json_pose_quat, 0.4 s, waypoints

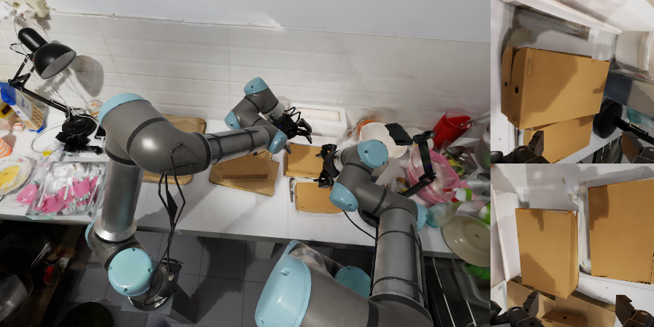R 411 -242 191, 41 24 -88, -91 6 -41, 87. L 511 -189 183, -22 -65 -73, 11 -76 64, 88. Camera -165 -1 1015, 57 2 -82, 7 -100 2
{"right": {"position": [0.411, -0.242, 0.191], "rotation": [0.236, -0.683, 0.688, -0.062], "gripper": 0.087}, "left": {"position": [0.511, -0.189, 0.183], "rotation": [0.346, 0.930, 0.015, -0.125], "gripper": 0.088}}

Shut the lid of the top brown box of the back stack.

{"right": {"position": [0.409, -0.242, 0.194], "rotation": [0.235, -0.683, 0.689, -0.061], "gripper": 0.088}, "left": {"position": [0.511, -0.186, 0.188]}}
